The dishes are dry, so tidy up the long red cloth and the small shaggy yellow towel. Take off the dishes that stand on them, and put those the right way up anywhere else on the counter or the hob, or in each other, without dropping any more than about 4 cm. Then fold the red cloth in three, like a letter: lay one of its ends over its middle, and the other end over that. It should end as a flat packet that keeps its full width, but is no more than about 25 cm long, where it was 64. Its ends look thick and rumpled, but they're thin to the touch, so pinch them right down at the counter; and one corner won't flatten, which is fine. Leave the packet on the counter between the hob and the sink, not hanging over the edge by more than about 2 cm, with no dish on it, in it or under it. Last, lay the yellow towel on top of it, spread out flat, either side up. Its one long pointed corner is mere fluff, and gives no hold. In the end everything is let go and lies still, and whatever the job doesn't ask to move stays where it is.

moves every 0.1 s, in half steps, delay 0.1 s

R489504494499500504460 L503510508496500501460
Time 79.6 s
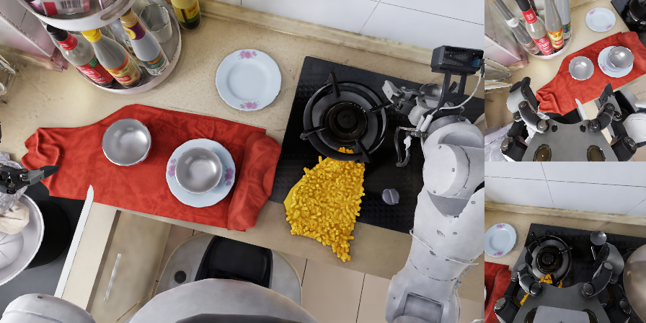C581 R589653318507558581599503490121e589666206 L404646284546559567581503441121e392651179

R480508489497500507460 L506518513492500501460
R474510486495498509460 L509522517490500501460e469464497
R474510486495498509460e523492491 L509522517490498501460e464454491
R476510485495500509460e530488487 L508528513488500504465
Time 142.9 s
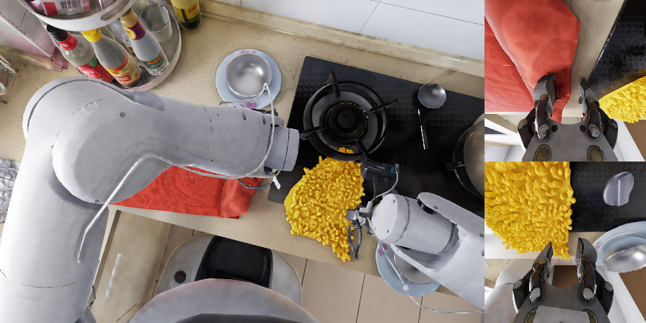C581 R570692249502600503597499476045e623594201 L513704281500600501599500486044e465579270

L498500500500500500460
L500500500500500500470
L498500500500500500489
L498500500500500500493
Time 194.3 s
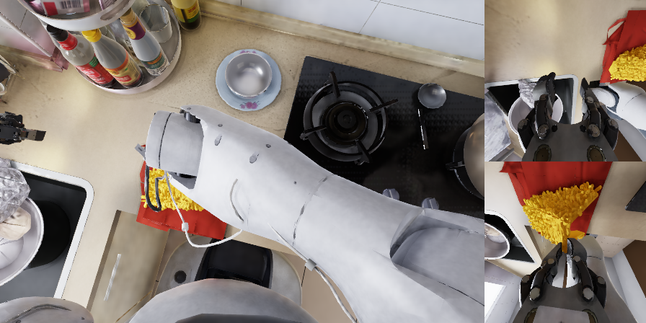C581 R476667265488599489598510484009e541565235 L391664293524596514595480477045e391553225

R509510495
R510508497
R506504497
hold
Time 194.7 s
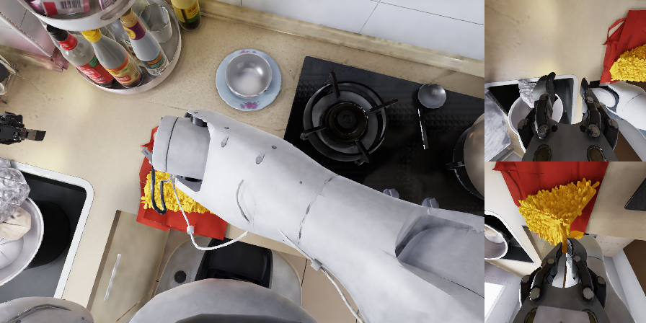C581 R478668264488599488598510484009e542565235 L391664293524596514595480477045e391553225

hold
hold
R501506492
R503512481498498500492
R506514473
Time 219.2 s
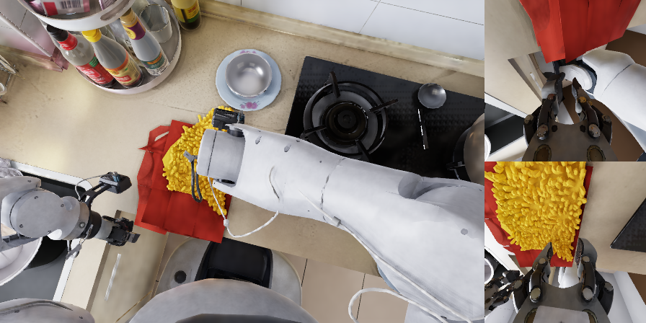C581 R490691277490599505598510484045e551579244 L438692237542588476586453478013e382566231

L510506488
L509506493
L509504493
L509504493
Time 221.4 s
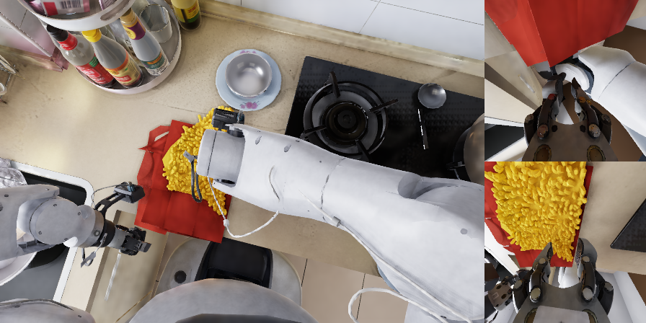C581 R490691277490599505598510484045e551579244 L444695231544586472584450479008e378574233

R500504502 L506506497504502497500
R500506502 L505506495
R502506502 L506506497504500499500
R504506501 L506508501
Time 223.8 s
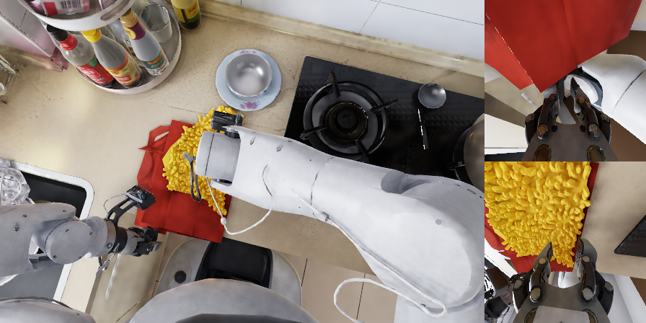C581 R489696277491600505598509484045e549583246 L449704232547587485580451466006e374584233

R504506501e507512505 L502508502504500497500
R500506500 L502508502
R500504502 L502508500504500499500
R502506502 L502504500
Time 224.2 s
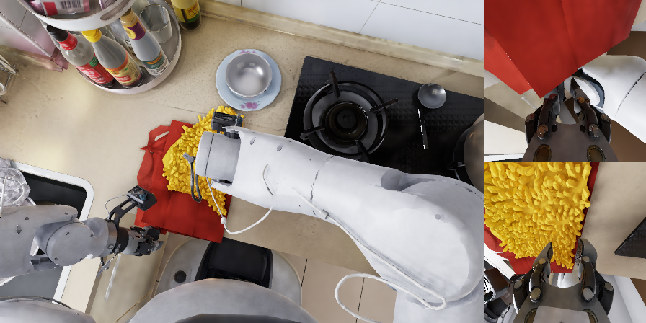C581 R490698277492600504598509484045e550584246 L450706232549587488579451464006e374586233

R502508502
R502508502
R502508502
R504508501
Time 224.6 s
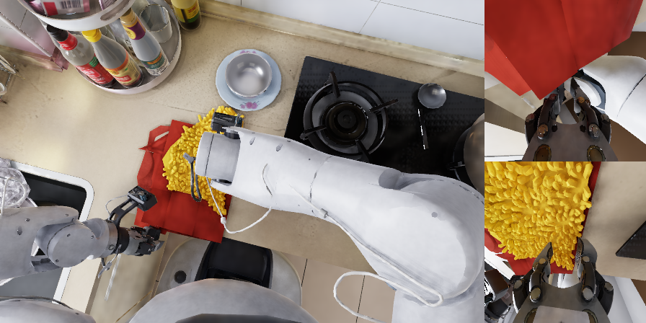C581 R489699277492600504598509484045e549585247 L450706232548587488579451463006e373586233

R504506501
R504508501
R502510502
R502508502
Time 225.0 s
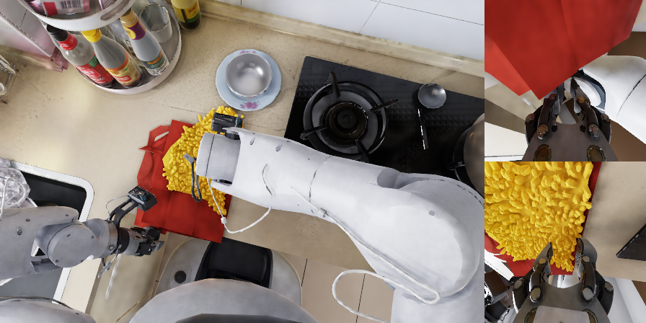C581 R490700277492600504598509484045e549586247 L450706232549587488579451463006e373586233

R502506502
R502508502
R502508502
R500500500
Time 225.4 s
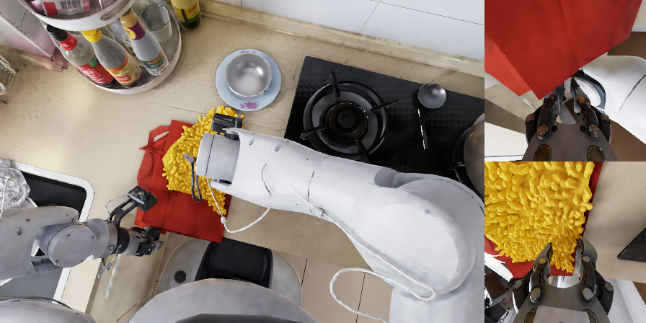C581 R489701277492600504598509484045e549587247 L450706232549587488579451463006e373586233

R500500500
hold
hold
R502500500500500500460
R502500500500500500460
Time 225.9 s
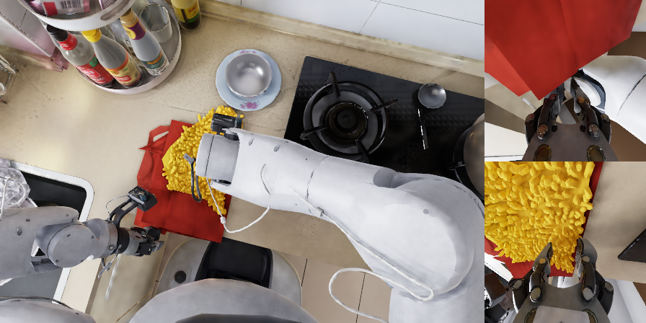C581 R489701277492600505598509484039e549587247 L450706232549587488579451463006e373586233

R502502500500500500467
R500502500500500500487
hold
hold
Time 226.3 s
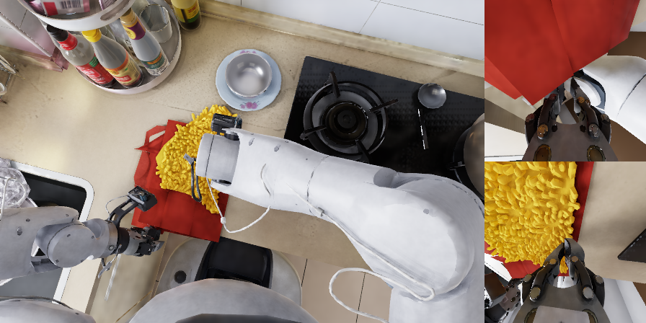C581 R489701277492600505598509484000e549587247 L450706232549587488579451463006e373586233

hold
hold
hold
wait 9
R498488502500500500514 L503500504
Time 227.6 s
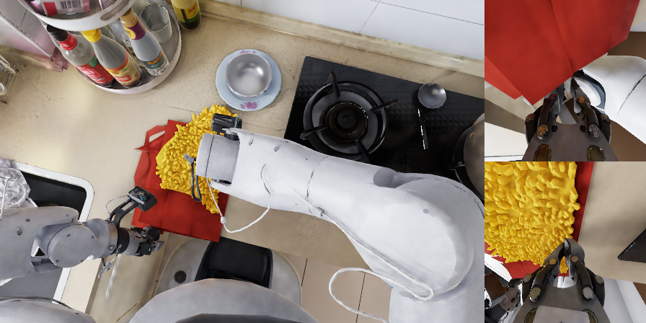C581 R489701277492600505598509484000e549587247 L450706232549587488579451463006e373586233

R497476505500500500507 L505500505
R493468507 L507500509
R488474514 L506500511
R483478519500500502500 L506500511
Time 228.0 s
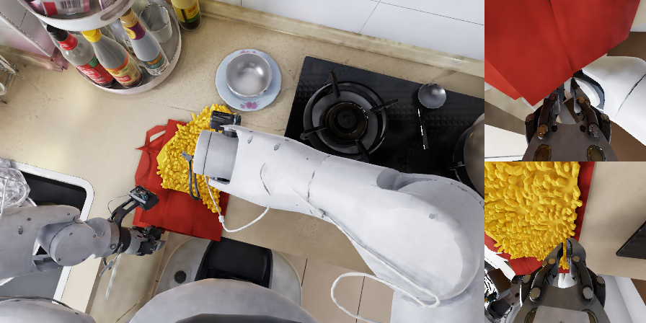C581 R488697278492600504598509484005e548585247 L451706233549587488579451464006e373587233

R481482519 L506502511
R486486514 L505500509
R486492514 L501500506
R482494517
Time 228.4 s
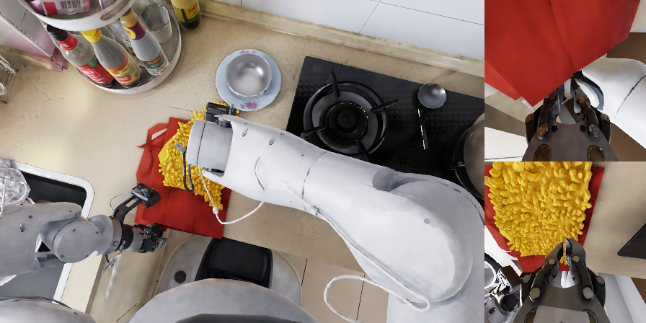C581 R486694281491599505598510484005e546585246 L452706234549587488579451464006e372589232

R481494519500500502500
R482496517e492516503
R486498514
R483500511
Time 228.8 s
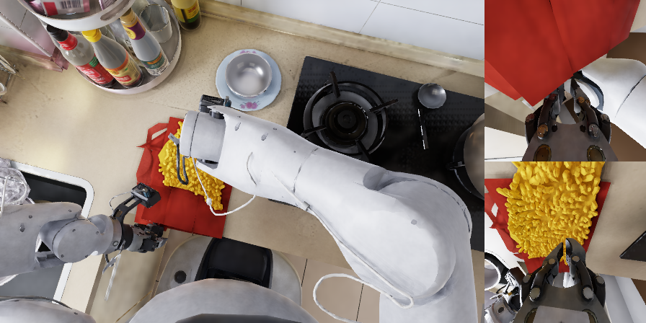C581 R482694285490599505598510484005e544587247 L452706234549587488579451464006e372589232

R485500510
R490502512
R491504509
R491504509
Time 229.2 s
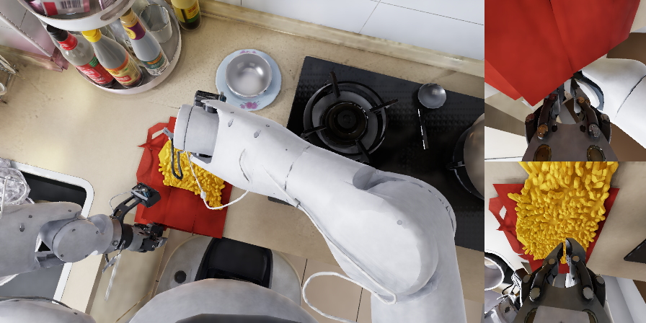C581 R480694288490599505598511484005e542589247 L452706234549587488579451464006e372589232

R493502507
R493502507e501512504
R497502505e505510503
R492502501
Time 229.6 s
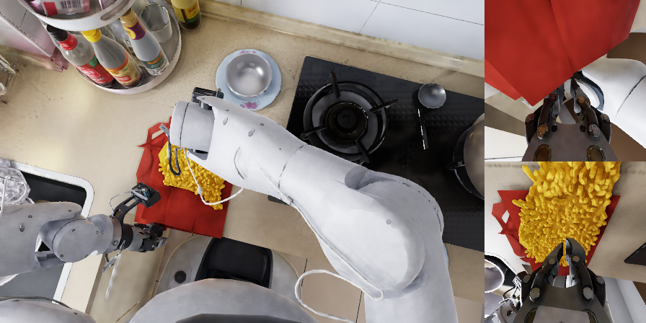C581 R478694290491599505598510484005e540591247 L452706234549587488579451464006e372589232

R494500503
R494502503500500502500
R497504505
R497504507
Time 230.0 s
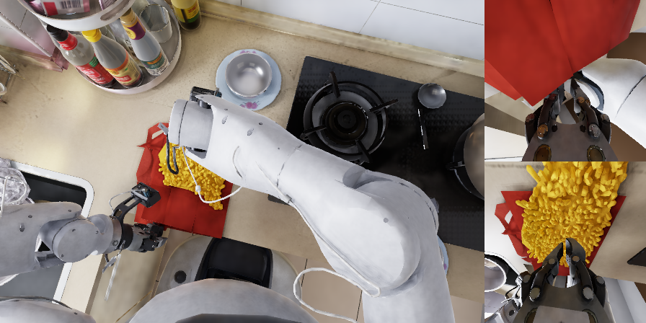C581 R477695290489599505598511484005e540593247 L452706234549587488579451464006e372589232

R497504507
R494504503
R495504505
R495504505
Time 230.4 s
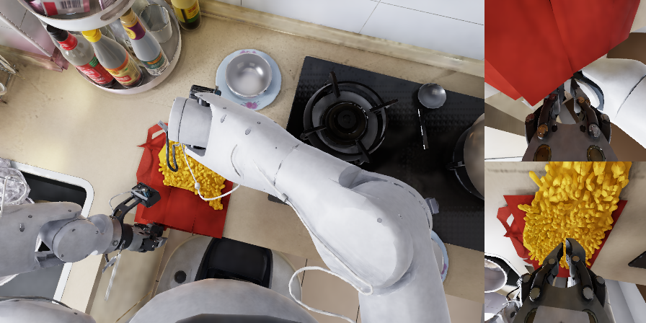C581 R476696292489599505598511484005e539594247 L452706234549587488579451464006e372589232

R495504505
R495504505
R496502503
hold
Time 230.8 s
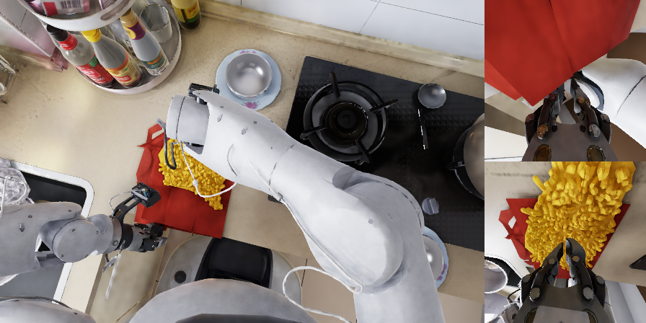C581 R476696293489599505598511484005e537595247 L452706234549587488579451464006e372589232

hold
hold
R500506498
R500510500
R500514500
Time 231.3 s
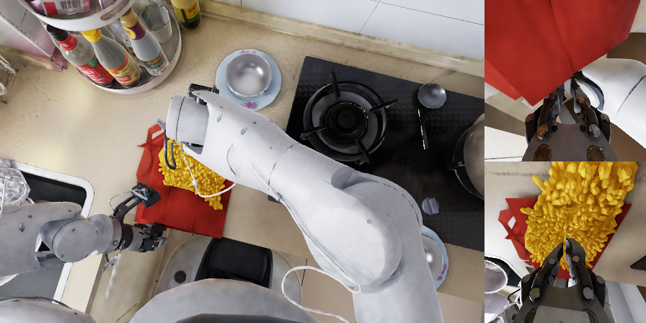C581 R475697293489599505598512484005e537596247 L452706234549587488579451464006e372589232

R500514500
R500514500
R500512500
R500512500
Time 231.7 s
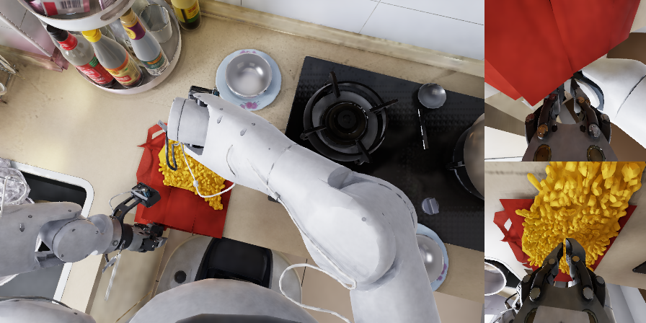C581 R475700293489599505598511484005e536598247 L452706234549587488579451464006e372589232

R500514500
R500514500
R500500500
R500500500
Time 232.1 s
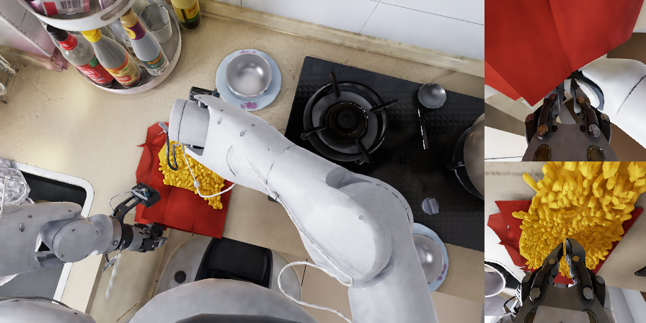C581 R475701293489599505598512484004e536599248 L452706234549587488579451464006e372589232

R500498500
hold
hold
hold
R498500488
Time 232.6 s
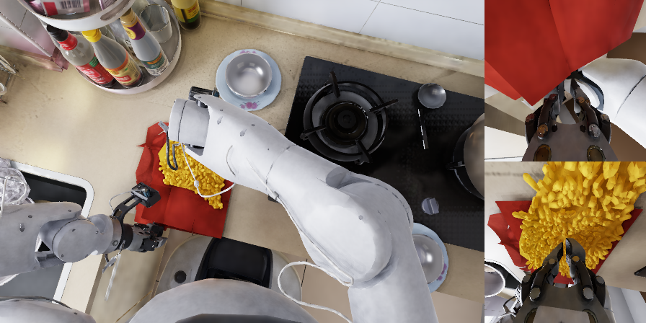C581 R475701293489599505598512484004e536599248 L452706234549587488579451464006e372589232

R499500478
R498500470
R498500470
R498500470
